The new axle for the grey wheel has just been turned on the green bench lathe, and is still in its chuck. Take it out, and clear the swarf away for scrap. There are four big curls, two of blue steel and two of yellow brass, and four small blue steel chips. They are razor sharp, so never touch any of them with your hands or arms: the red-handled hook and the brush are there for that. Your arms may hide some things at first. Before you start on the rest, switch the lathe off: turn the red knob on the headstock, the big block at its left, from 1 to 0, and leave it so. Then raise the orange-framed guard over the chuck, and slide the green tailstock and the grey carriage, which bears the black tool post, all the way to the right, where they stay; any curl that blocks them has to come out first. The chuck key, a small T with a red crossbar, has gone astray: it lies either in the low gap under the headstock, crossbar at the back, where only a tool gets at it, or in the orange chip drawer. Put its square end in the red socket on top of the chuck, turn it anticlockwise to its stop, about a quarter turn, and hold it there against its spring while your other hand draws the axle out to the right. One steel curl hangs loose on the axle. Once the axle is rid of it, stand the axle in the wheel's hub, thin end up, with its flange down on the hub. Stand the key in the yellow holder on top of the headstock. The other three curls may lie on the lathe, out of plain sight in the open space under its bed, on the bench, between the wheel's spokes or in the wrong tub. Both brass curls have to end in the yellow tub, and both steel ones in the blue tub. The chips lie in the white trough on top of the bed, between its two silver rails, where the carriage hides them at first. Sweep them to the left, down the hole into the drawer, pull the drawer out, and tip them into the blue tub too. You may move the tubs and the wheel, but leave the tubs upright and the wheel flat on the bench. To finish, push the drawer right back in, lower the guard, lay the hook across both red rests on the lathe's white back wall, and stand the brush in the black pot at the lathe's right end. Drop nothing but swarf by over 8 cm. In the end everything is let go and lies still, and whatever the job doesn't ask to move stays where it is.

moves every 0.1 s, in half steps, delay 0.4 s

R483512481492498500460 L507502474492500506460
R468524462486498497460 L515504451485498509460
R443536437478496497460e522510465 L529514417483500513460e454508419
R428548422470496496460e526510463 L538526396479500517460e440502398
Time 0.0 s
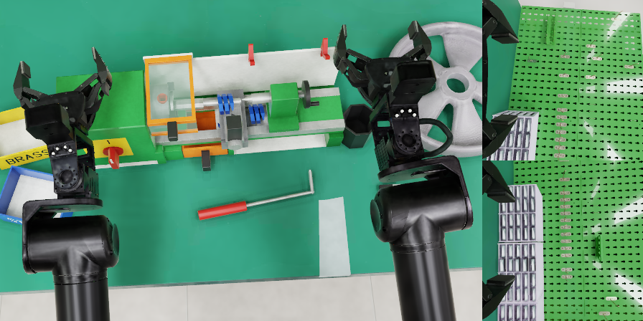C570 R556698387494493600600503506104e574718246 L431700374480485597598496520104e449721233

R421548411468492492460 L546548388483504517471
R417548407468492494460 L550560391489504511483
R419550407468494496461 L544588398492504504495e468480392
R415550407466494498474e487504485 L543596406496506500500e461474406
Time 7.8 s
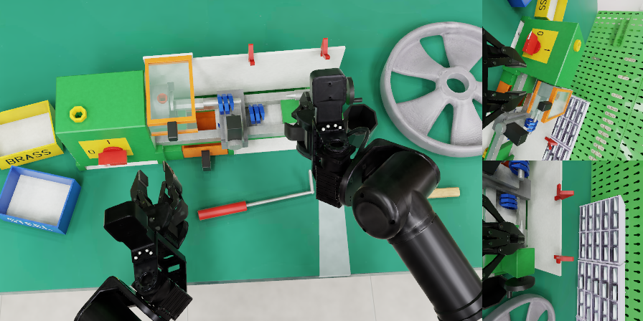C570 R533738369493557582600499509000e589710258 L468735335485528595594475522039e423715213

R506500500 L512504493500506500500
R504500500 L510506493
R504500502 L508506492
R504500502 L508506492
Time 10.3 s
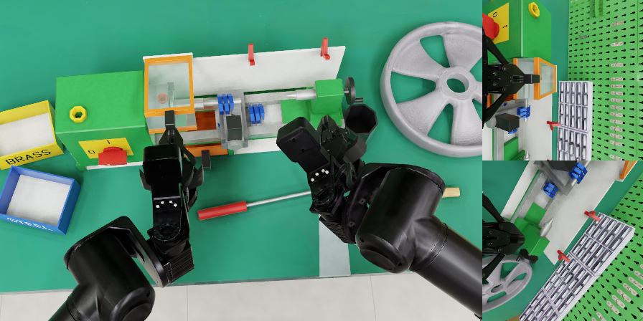C570 R543733355505547588573438528000e604700261 L475719347492535593600501509000e421712234

R552556493520464429500 L487426585490498495500
R542552494520468437500 L485438593490498497500
R524546495517474453500 L485456587488498499500
R512544493512482465500 L489468582490498497500
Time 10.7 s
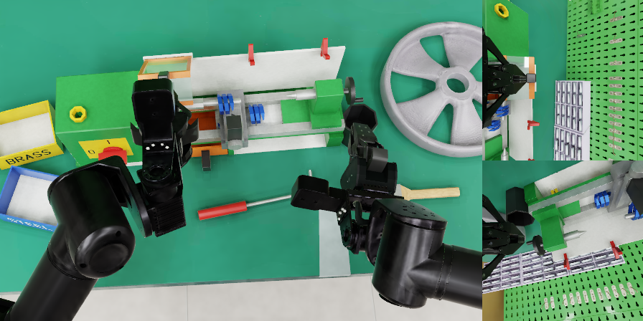C570 R557739356499527596517405526000e617687264 L474702358492544589600501508000e427707251

R502550494505490480500 L492480570492498498500
R502560494498496492500 L495490558492498500500
R500544492 L502478506
R503526490 L506462460e488496499
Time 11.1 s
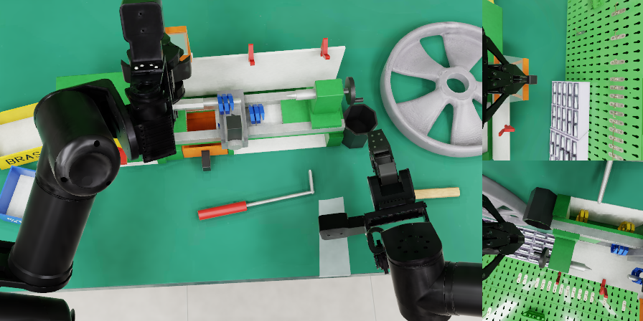C570 R563746356487513598473404509000e617682267 L471693375492552585600501508000e434696269

R502512494 L509466444502512500500e467506482
R502512494 L503482440504524502500
R502510494 L508514428504538502500
R502510494 L511538418504550504500
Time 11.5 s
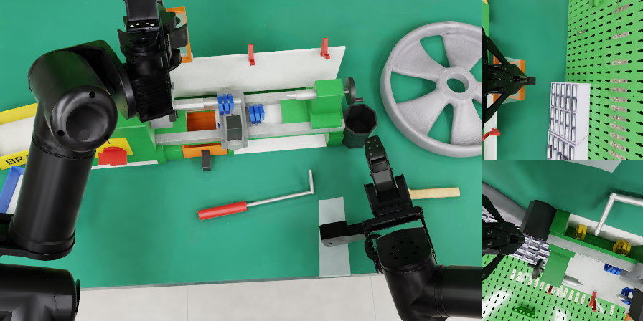C570 R564753356485512598467406506000e614685268 L471689381492556582600500509000e436690275

R500506496 L511574412499552510500
L511596414497548514500
L515616419493546514500e418494423
L514622427491544514500e428484430
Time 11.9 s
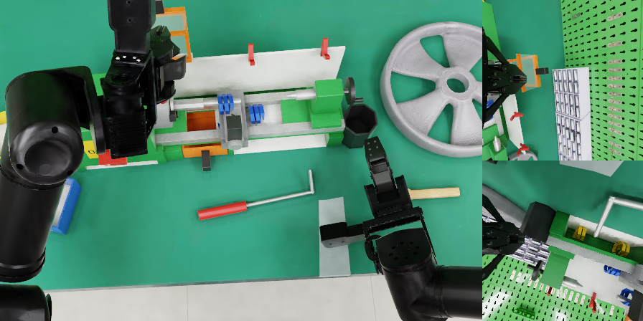C570 R564754356485513598467406507000e614685268 L475687367512554583599500486000e425691268

L510628430489544515500
L512628431487544513500
L506630434487544513500
L502632434485544513500
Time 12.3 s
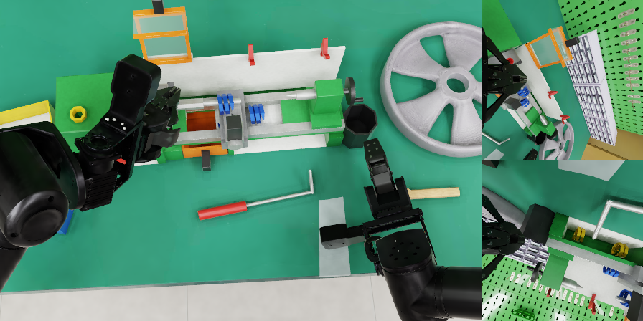C570 R564754355484513598467406507000e614685268 L478705352537556574587507451000e409692254

L498632434483546513500
L495626438483550513500
L489608447485546511500
L486590455485540509500
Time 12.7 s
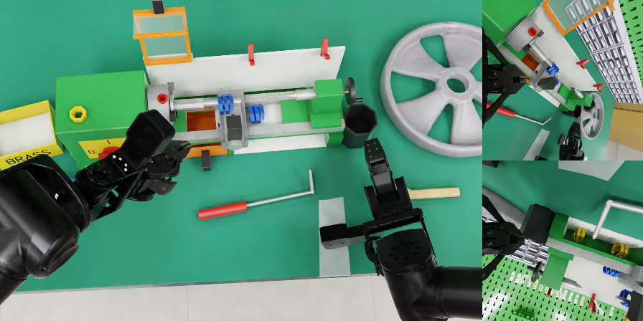C570 R564754355484513598467406507000e614685268 L480729339553565554565510425000e400688245

L488564467490530507500
L493544480492522504500
L498520492496510502500
L500506500
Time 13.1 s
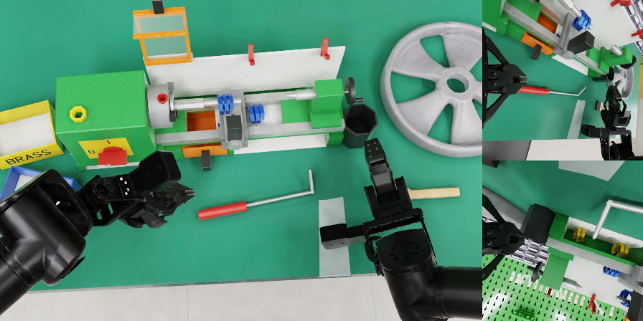C570 R564754355484513598467406507000e614685268 L479753327562574526534505406000e399687245

hold
hold
hold
L520506495500500504538
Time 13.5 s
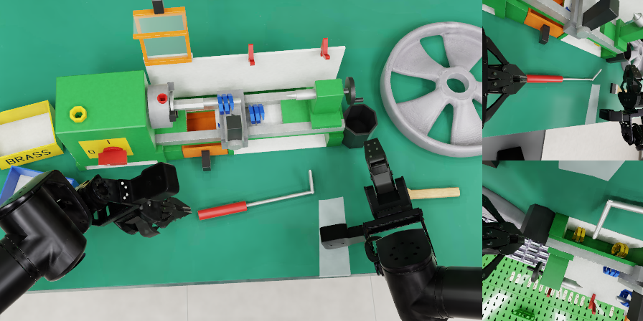C570 R564754355484513598467406507000e614685268 L478760323563577514521501402000e401687247

L539512490500500506538
L553512485498502506529
L549512487498502508511
L547510489500502508500
L541512490500500506500
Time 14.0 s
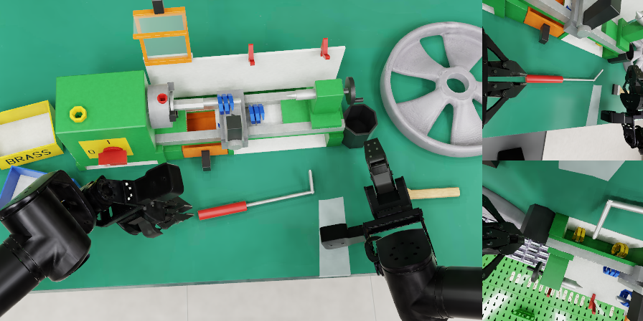C570 R564754355484513598467406507000e614685268 L480761322561578515522501402018e402688248

L524516493
L510518497
L500514498
L502506496
